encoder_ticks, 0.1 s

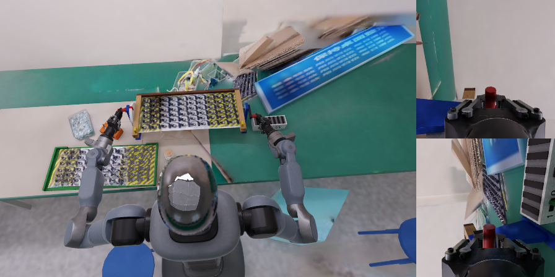R joints -65 52 40 102 137 -14 31, 591 -352 167, 90 27 -33, -35 0 -94, 22. L joints 57 -43 -28 -84 -136 20 4, 648 397 214, 95 -30 1, -1 0 100, 19. Camera -116 -39 1245, 47 -3 -88, -6 -100 0
1311,2639,2504,3204,3603,1891,2402,22,2691,1559,1734,1093,497,2279,2094,19

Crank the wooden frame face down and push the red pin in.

1311,2639,2504,3204,3603,1891,2403,0,2691,1562,1731,1098,495,2284,2096,0
